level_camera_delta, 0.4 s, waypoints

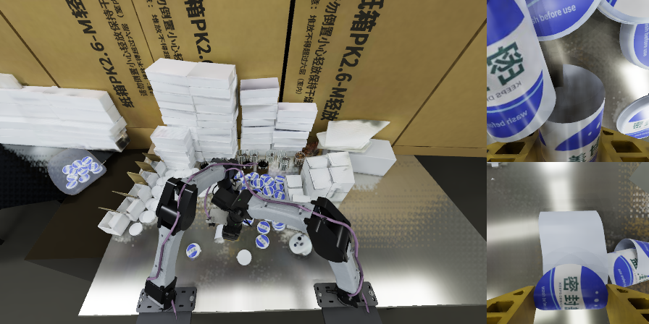R -82 754 314, -31 95 4, 10 -1 100, 48. L -78 797 432, 15 97 -21, 94 -20 -28, 33. Camera 826, -2 75 66, 100 3 0

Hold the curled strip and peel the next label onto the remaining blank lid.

R543494444498485472494 L500500500500500500494
